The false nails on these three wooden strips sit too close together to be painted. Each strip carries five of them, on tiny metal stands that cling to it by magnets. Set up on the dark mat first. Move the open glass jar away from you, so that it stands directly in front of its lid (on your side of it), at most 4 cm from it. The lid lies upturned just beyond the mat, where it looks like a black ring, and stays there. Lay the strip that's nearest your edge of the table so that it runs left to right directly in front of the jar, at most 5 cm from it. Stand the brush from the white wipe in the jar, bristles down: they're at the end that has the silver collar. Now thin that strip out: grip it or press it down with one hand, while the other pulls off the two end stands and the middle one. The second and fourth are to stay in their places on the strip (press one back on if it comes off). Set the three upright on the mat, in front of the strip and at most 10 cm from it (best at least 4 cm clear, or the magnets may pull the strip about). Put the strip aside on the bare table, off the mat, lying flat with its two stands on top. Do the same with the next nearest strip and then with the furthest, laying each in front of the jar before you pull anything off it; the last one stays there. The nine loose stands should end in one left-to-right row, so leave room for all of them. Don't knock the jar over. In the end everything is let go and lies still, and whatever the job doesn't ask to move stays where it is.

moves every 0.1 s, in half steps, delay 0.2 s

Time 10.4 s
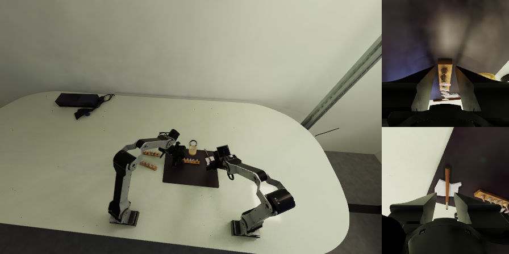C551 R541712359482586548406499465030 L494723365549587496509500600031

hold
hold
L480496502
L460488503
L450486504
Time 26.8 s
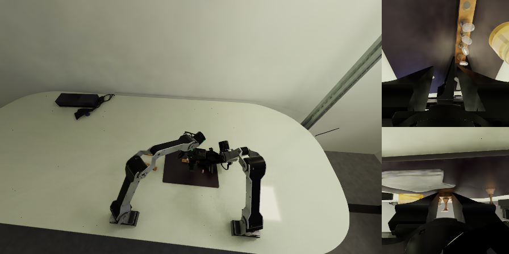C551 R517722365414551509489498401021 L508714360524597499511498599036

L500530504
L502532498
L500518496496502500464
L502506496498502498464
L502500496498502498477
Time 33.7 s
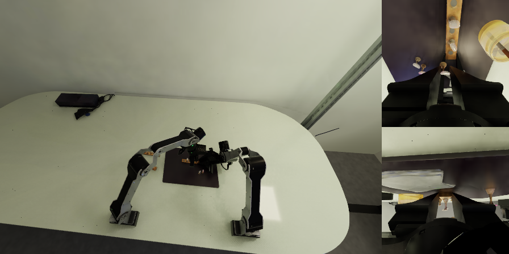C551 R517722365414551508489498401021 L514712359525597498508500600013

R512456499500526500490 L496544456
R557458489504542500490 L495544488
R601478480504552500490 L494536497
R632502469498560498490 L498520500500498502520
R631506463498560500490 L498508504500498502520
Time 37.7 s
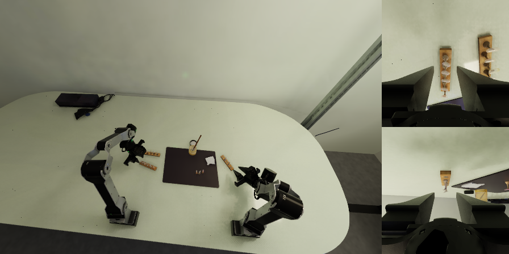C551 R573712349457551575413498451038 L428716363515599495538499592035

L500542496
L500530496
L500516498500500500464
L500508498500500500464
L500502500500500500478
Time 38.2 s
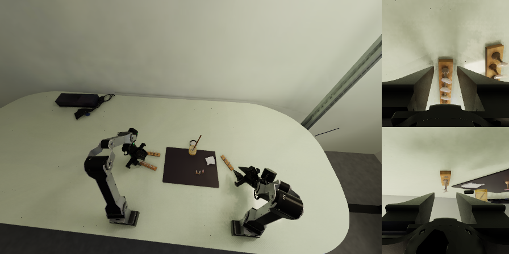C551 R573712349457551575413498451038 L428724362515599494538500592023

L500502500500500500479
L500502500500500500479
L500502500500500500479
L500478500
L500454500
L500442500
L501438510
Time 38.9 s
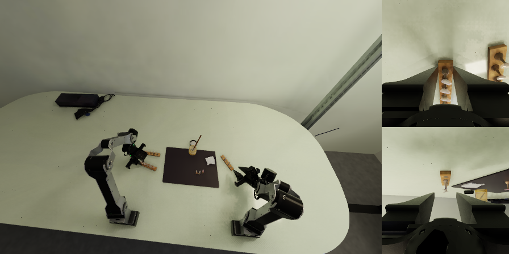C551 R573712349457551575413498451038 L428722360515598491538503592022

L500460506
L500480506
L500492502
L500494500
L500496500
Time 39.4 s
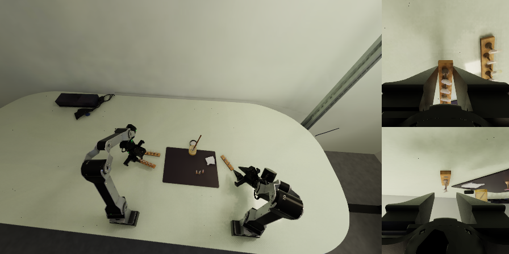C551 R573712349457551575413498451038 L428715361515599493538501592022

L500494502
L500496502
hold
hold
hold
R481500508500492500500 L524500500500498500490
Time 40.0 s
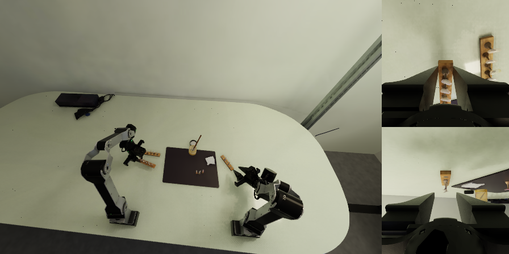C551 R573712349457551575413498451038 L428714362515599493538500592022

R459500513500482500500 L546500502500494500490
R430500524500466500500 L585500503500492500490
R412502529498456500500 L611500505502490500490
R398500534498450500505 L627500506502492498490
R397500537500450500505 L631502505502490498490
R397500537502450500500 L633504505500490498490
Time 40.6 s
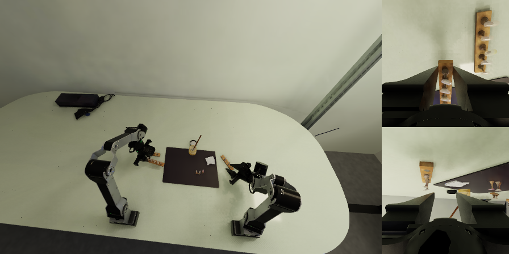C551 R557712354439552560429498429039 L446713362514599495527501596021

R397500537500450500500 L633504505500492498490
R398506534500452500500 L633504505500490498490
R402510534500452502500 L633504505500490498490
R418524523498458502500 L631510505500490500490
R433534518498464500500 L629516504500488500490
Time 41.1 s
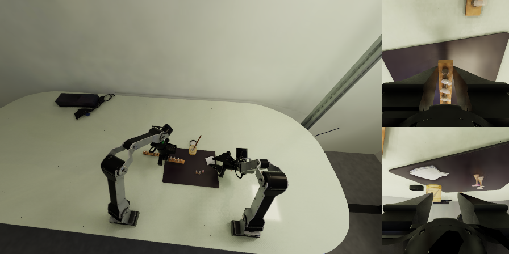C551 R533713362419551529465499406042 L476713364516599497515501599022

R449538510498470500500 L586540501500494500490
R454538508498474500500 L548558498
R466530507500486500500 L514558497
R474522504 L502546496
R486510503500498500460 L500526496498498502514
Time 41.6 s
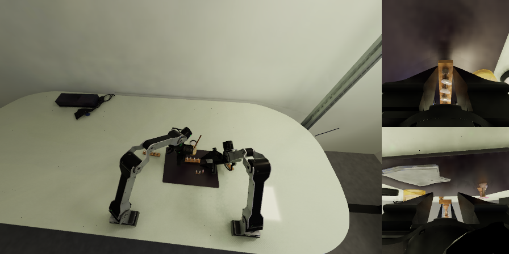C551 R521720364415551509488498401042 L494721365517599499510500599022

R492506503498500500460 L502512498500498502508
R496502502500500500472 L502506500500500500506
R496502500500500500480 L502504498
R496504500498500498480 L502504498
R496504500498500498480 L502504498
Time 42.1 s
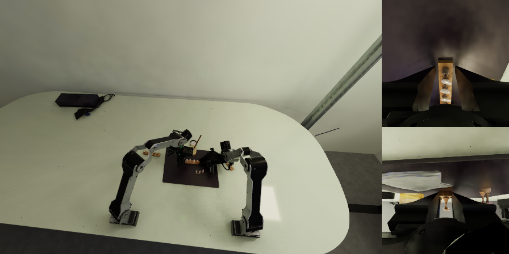C551 R519721365414551509489498401021 L494723365516599498509500600030

R496502500 L506480500499500490500
R500504500 L510460499498500480500
L508466501499500484500
L500480506502498494500
L500494502
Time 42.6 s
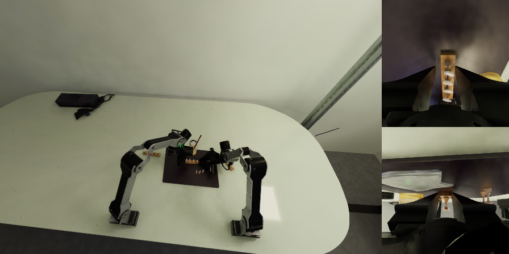C551 R519721365414551509489498401021 L496719364524597498510500600030

hold
hold
R500502500500500500514
R500502500500500500507
R500500500500500500505
hold
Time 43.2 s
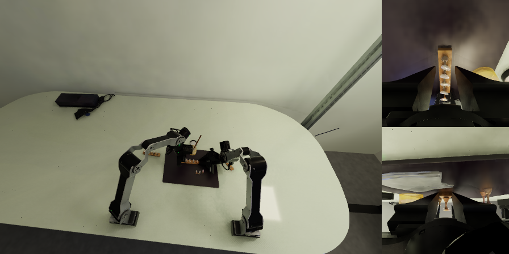C551 R519722365414551508489497401029 L496719365524597498509500600030

hold
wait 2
R494500498 L496500496
R488498499 L490500495
R488498499502498500473 L490502495
R494498498502498500473 L496498500
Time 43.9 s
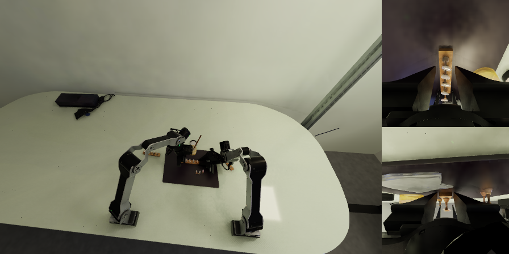C551 R518722365415551509488497401028 L495719364524597497509501600030

R500498500502500502480
R500498500502500502480
R500498500500500502480
hold
R500500500
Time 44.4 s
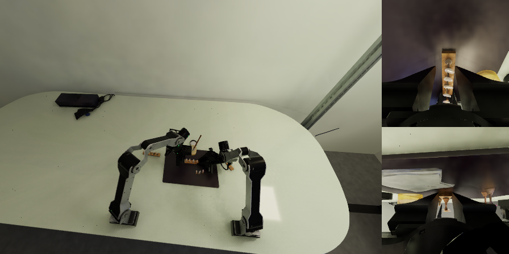C551 R517722365415551509489498401021 L494719364524597497509501600030

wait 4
L498500500500500500471
L500500500500500500471
L500502500500500500484
L500502498498500500487
L500502498500500500487
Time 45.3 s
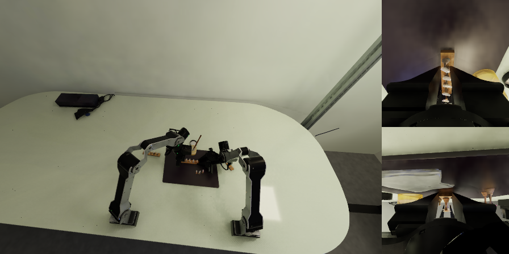C551 R517722365414551509489498401021 L494719364524597498509500600014

L500500500500500500487
L500486500
L500472500
L497460484
L500448476
L531466459
L562492445
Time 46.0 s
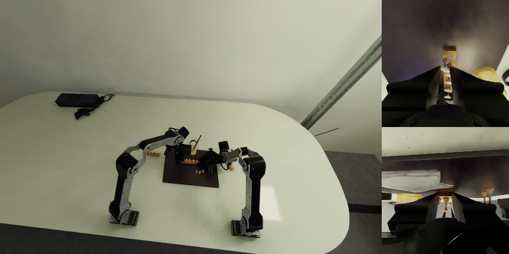C551 R517722365414550508489498401021 L493713362525597498509500600014

L583510437
L583514441
L551532456
L520546474
L497546486
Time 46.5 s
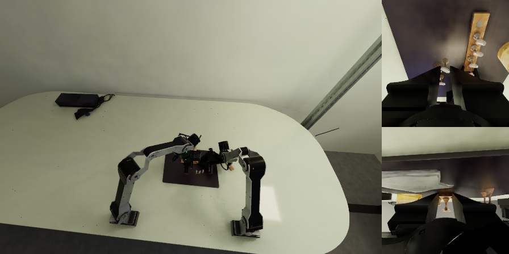C551 R517722365414550508489498401021 L509713349526597497510500600014

L491542491
L498522496500500502519
L500510500500500502519
L500502502500500502515
hold
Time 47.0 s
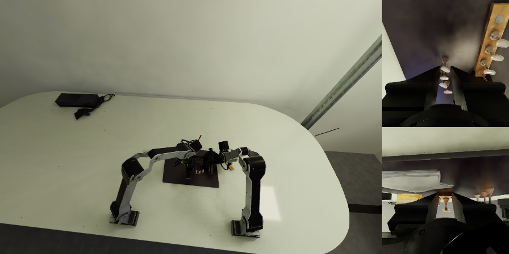C551 R517722365414550508489498401021 L509720348525597497510501600029

hold
hold
hold
L500474500500500500506
L500448500500500500506
L492452529
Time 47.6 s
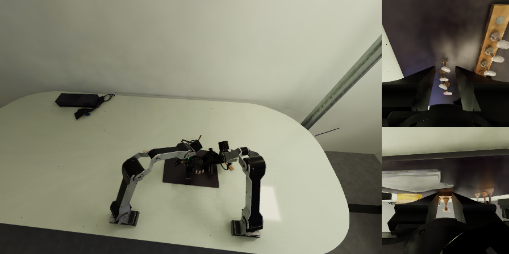C551 R517722365414550508489498401021 L508720347523597496510502600033

L485466561
L472482579
L468492579
L484512551
L496530530
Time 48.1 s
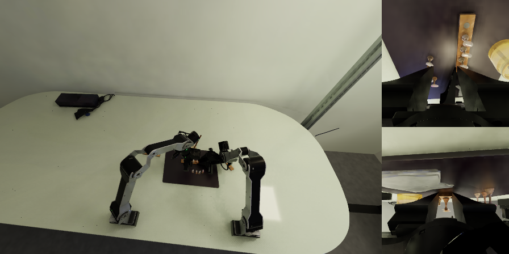C551 R517722365414550508489498401021 L504713359524597497511500599036

L501536512
L502532504
L502518500500500500463
L502508500500500498463
L502502500500500498477
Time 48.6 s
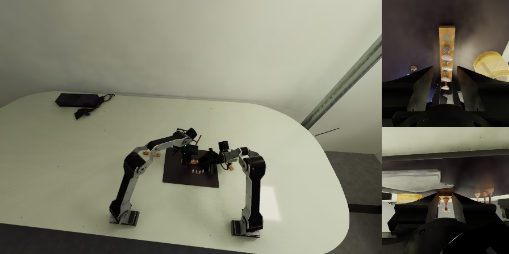C551 R517722365414550508489498401021 L503718363524597498510500600023

L500500500500500498486
L502500498500500498486
L502500498500500498486
L502486500
L500470500
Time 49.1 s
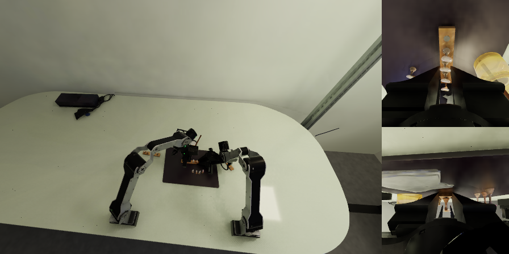C551 R517722365414550508489498401021 L503718363524597498510499600015

L499458486
L500448474
L502460480
L501482486
L500498494
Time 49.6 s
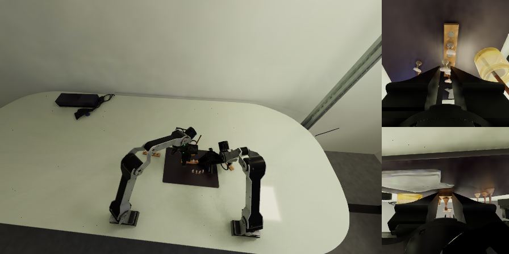C551 R517722365414551508489498401021 L503711361525597499509499600015

L498500496
hold
hold
L505506461
L510512425
L506532427
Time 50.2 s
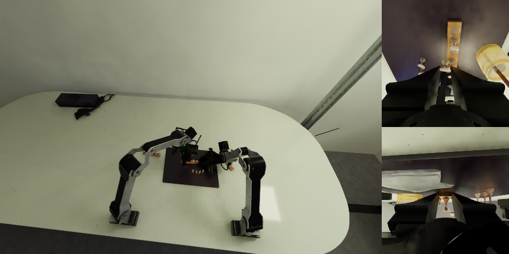C551 R517722365414551508489498401021 L503712359525597498508500600015

L501546458
L495544486
L494538495
L496522500500500502518
L498510502500500502518
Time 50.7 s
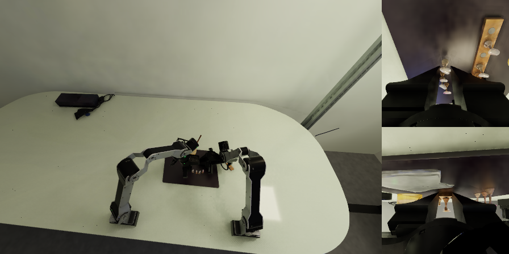C551 R517722365414551508489498401021 L504719348525597497510500600015

L498502502502500502515
hold
hold
hold
hold
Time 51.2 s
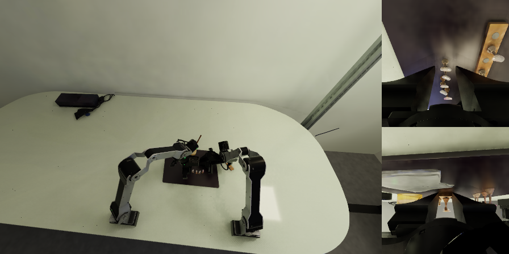C551 R517722365414551508489498401021 L504721348524597497510501600031

L500474502500500500505
L500448502500500500505
L522452528
L547466554
L556484570
